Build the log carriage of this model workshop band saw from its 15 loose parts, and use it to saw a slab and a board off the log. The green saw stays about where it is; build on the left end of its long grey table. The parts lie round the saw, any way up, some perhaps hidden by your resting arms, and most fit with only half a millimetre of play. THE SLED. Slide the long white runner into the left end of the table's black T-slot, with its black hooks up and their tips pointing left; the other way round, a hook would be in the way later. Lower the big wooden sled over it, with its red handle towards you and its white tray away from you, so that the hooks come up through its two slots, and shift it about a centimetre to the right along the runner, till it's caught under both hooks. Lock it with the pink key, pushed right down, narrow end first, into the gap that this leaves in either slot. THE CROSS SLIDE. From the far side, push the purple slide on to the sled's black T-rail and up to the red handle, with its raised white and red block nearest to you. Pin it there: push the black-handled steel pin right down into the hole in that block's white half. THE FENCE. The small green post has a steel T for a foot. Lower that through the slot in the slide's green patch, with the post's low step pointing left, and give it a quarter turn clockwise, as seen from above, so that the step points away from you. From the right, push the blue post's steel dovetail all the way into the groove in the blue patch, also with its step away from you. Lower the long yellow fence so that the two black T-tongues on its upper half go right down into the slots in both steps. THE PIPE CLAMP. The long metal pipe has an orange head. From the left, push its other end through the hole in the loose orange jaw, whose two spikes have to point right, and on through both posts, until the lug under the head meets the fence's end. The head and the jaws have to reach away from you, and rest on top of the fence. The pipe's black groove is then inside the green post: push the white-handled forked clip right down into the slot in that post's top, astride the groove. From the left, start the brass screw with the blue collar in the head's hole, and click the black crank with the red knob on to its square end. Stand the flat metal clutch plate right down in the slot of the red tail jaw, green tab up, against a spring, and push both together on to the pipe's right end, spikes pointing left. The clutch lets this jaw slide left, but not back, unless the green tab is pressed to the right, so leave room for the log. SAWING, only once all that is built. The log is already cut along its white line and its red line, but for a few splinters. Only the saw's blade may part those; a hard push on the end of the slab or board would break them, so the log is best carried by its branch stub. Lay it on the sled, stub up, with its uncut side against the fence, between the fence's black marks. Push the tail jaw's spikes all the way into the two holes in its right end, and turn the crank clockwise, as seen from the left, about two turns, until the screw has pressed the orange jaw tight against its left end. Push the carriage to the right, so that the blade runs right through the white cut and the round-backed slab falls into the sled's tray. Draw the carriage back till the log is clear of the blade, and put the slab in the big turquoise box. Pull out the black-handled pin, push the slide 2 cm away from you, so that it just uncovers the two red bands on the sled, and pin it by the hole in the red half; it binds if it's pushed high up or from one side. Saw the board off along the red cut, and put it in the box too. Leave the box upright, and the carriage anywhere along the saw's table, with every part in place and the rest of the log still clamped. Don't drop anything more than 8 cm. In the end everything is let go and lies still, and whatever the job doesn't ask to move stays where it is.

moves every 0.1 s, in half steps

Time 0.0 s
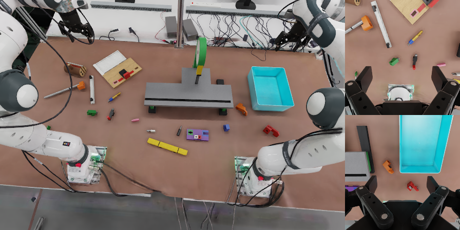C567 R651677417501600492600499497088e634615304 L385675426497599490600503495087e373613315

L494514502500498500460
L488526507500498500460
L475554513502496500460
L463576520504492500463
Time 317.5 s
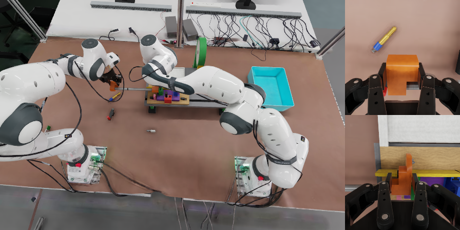C567 R478727401501600507600499498038e573654322 L413733401500600506600500498045e384612295

R502498498
R502498498
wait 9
R502486498
R504472496
R510456494500500502462
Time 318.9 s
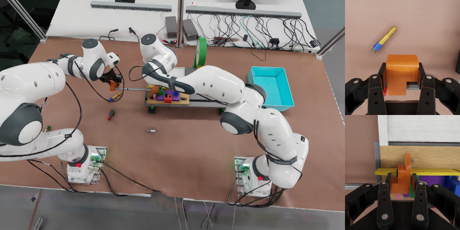C567 R479725401501600507600499499038e573653322 L413733401500600506600500498045e384612295

R516446491500500504462
R533448484500500506464
R551454477498500506479
R577468468498500508493
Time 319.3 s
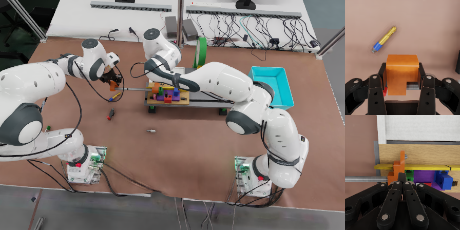C567 R483717399500600507600500499001e578645319 L413733401500600506600500498045e384612295

R596478463497500512500
R620494454497500514500
R635506445495502516500
R645524437495502518499
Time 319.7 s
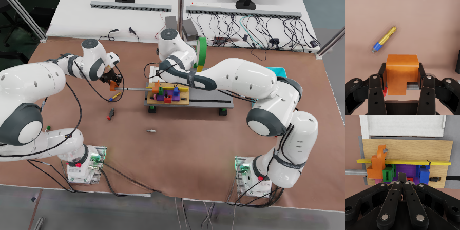C567 R499715395496600506600504499001e591630312 L413733401500600506600500498045e384612295

R649536432493502520499
R645552435495502522499
R639562439495504522499
R624568450497504522499
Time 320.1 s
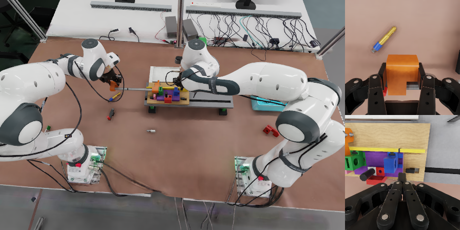C567 R520723386488599502599512500001e607619303 L413733401500600506600500498045e384612295

R610568456497504520499
R588564468499504518499
R573560476499506518499
R549554488501506516499
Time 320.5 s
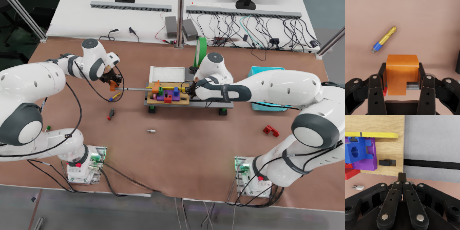C567 R535735379482598500598518500001e615615299 L413733401500600506600500498045e384612295

R536548494501506514499
R514544503501506512499
R496540508501506512499
R481536517502506510499
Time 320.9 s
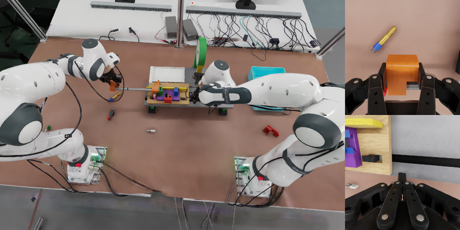C567 R538742375478598498598522500001e615615298 L413733401500600506600500498045e384612295

R467536524504506508499
R463532526504506506499
R463528526502506506499
R469518528502506506499
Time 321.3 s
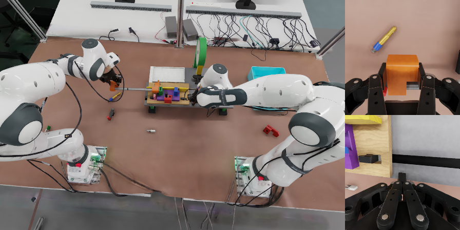C567 R537747374477597499597523499001e613616300 L413733401500600506600500498045e384612295

R473508529502506506499
R476502531504506506499
R476500531504506506499
R477500529502506506499
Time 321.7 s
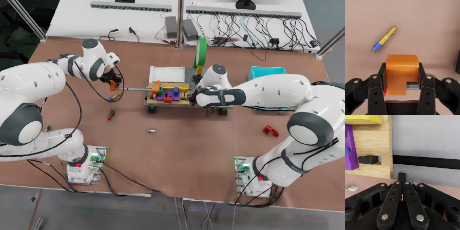C567 R536747375477597499597523499001e612616301 L413733401500600506600500498045e384612295

R477500529502506504499
R477500529502506504499
R477500529502506504499
R479502529502506504499
R479502527502506504499
R481504525502506504499
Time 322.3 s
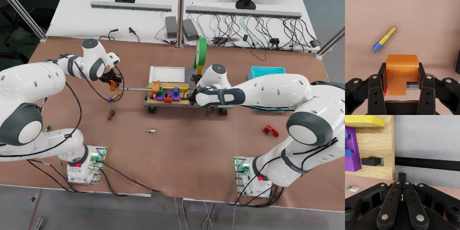C567 R535747376477597499597523499001e612617301 L413733401500600506600500498045e384612295

R485504523502504504499
R485504521502504504499
R487502521502504504499
R487502521502504504499
R487502521
R487502521
R487502521
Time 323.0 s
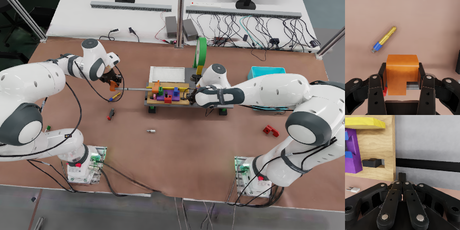C567 R535747376476597500597524498001e611617301 L413733401500600506600500498045e384612295

R489502519
R493502512
R496502508
R498500504
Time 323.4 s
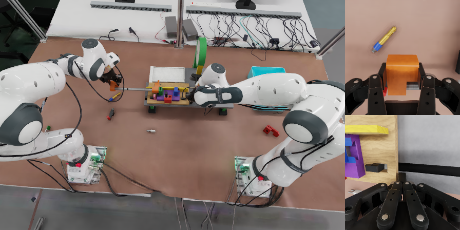C567 R533748378475597500597525498001e610617302 L413733401500600506600500498045e384612295

hold
hold
hold
L502500500
L506500500498500498490
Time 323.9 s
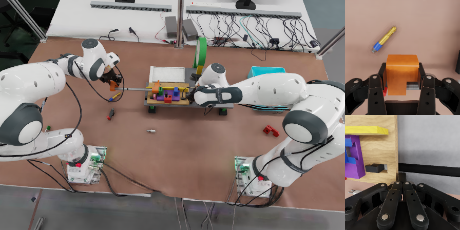C567 R533748378475597500597525498001e610617302 L414733401501600506600500498045e384612295

L510500500
L512500499496500496490
L512500499
L510500500
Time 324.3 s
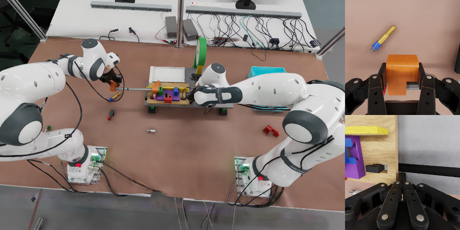C567 R533748378475597500597525498001e610617302 L414733401501600506600499499045e384612295

L510498501
L510498501
L510498501
L510498501
L510498501
L510498503
L508498504
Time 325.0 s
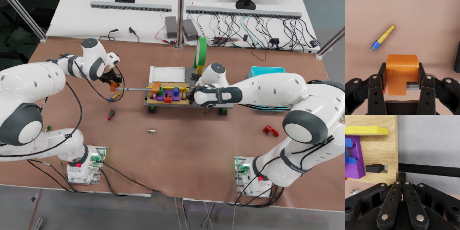C567 R533748378475597500597525498001e610617302 L414733401502600505600499498045e384612295

L508500504
L506502504
L506502504
L506502504
L506502504
L506502504
L506504502
L506504502
L504506502
L504506502
L504506502
L504504502
L502504502
L502504502
L502504502
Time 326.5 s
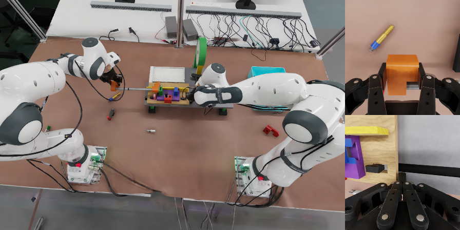C567 R533748378475597500597525498001e610617302 L415732401502600505600498498045e383612295

L502504502
hold
hold
hold
hold
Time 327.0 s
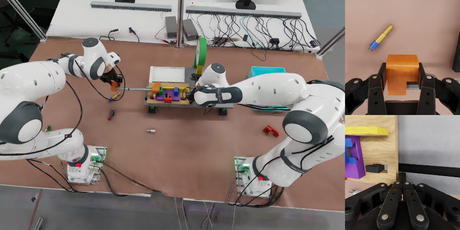C567 R533748378475597500597525498001e610617302 L415733401502600504600498498045e383612296

hold
L498502502
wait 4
L498504502
L498506502
L498506502
L498504500
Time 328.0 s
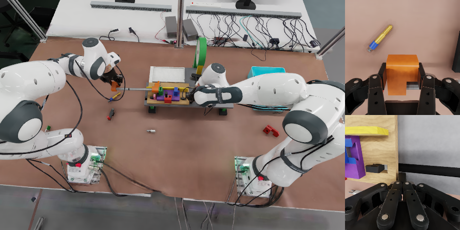C567 R533748378475597500597525498001e610617302 L415733401503600504600497498045e383612297

L498504500
hold
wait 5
L496502498
L496502498
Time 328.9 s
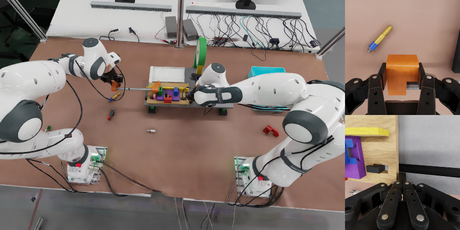C567 R533747379475597501597525498001e610617302 L416734401503600504600497498045e383612297

L496502498
R502502496 L496502498
R502504496 L496502498
R502504496 L502500498
R502504496 L508498498
R502504496 L512496497
R502504496 L516496497
R502504496 L520494499
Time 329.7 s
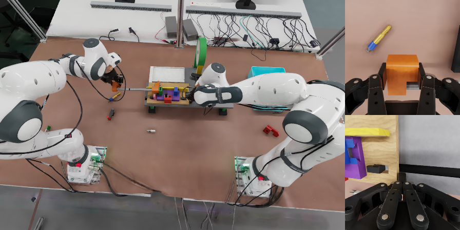C567 R533747379475597501597525498001e610617302 L417734401503600504600497498045e383612297

R502504496 L522492499
R502504496 L518492501
R502504496 L514492503
R502504496 L510492503
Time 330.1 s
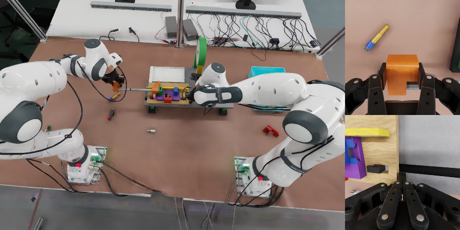C567 R533747379475597501597525498001e610617302 L418734400503600505600497498045e383612297

R504504496 L510492503
R502504496 L508492504
R502504496 L508492504
R502502496 L508492504
R502502496 L508492504
R504504496 L508492504
R502504496 L508492504
R502502496 L506494502
R504502496 L502496502
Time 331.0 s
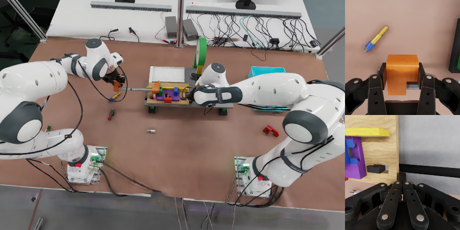C567 R533747379475597501597525498001e610617302 L419733401502600506600498498045e383612297

R504504496
R502504496
R504502496
R502502496 L504500500
R502504496 L510500500
R502504496 L516502499
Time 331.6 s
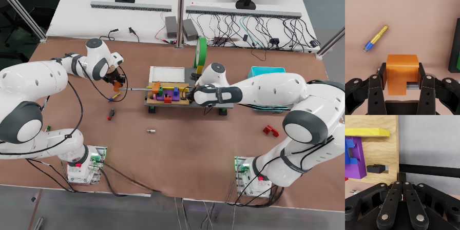C567 R533747379475597501597525498001e610617302 L420733401502600505600498498045e383612297

R502502496 L520500501
R502504496 L524500501
R502504496 L526500501
R502502496 L532500500
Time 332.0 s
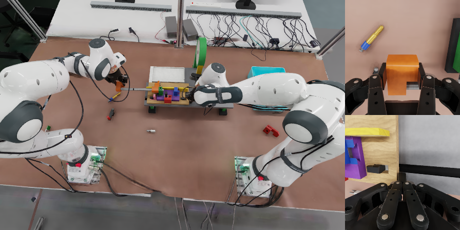C567 R533747379475597501597525498001e610617302 L423733401502600505600498498045e384612298

R502502496 L534502498
R502504496 L536502498
R504504496 L538502498
R502502496 L538502500
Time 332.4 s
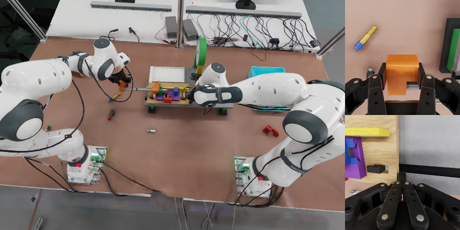C567 R533747379475597501597525498001e610617302 L429733401502600505600498498045e384612300

R502504496 L538502500
R504504496 L538502498
R504504496 L534502498
R504504496 L528502499
